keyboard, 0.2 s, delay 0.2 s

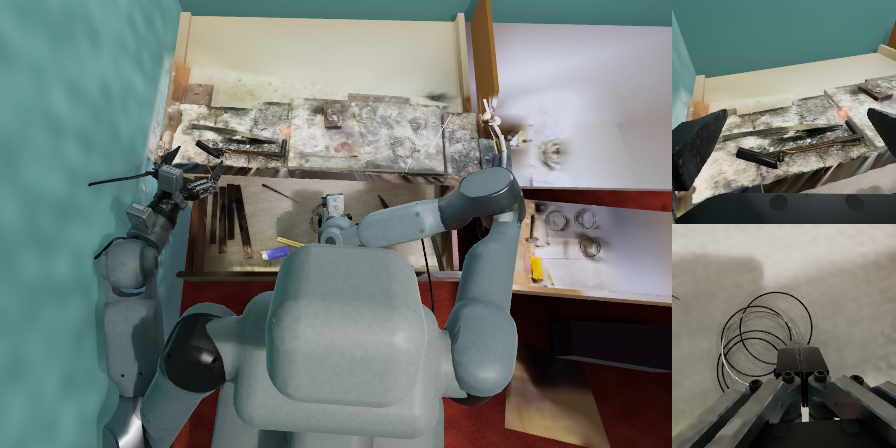R 10 1295 431, -3 88 47, 100 1 6, 1. L -287 949 460, 32 24 92, 94 0 -33, 101. Camera 1109, 1 95 30, 100 -1 0

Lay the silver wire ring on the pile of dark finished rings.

R> r2 w1 z15
